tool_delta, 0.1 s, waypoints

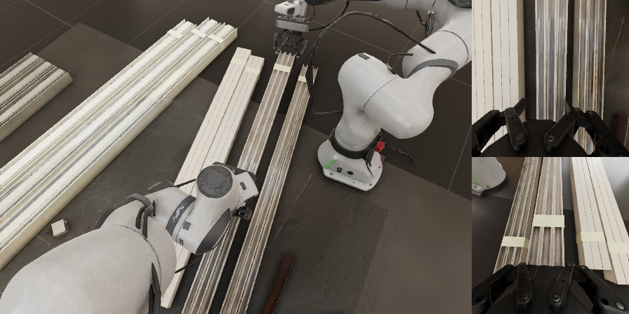R 208 815 881, -13 89 -43, -95 1 30, 64. L -27 823 246, 4 99 13, 94 0 -33, 88. Camera 886, 0 88 47, 100 0 0

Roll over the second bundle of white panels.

R494502496498500502460 L500502501500500499499
